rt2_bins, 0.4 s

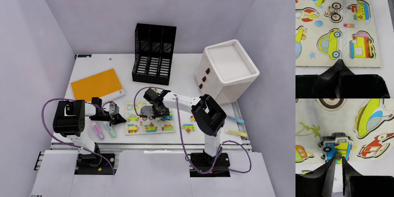R 261 -80 30, 12 1 -99, 98 14 12, 12. L 225 163 24, 6 -96 -29, -99 -9 11, 0. Camera -169 9 957, 51 2 -86, 0 -100 -2

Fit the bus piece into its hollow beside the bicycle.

0 128 128 128 127 128 128 255 127 128 127 128 128 127 255
